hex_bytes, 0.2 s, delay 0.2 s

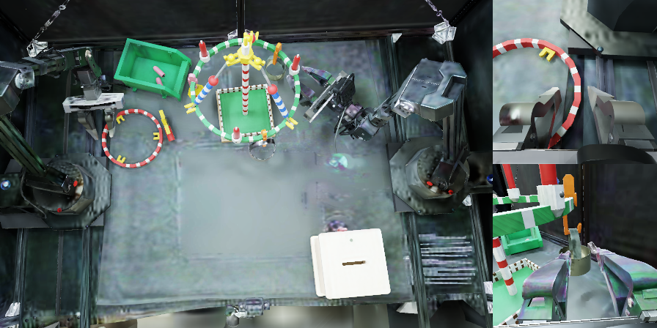R 145 927 429, -76 -9 65, 65 -1 76, 28. L -388 1030 302, 7 73 -68, -100 1 -10, 32. Camera 1052, 0 98 21, 100 0 0

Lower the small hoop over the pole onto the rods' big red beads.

8008008008008008008458027F481480775B80471D
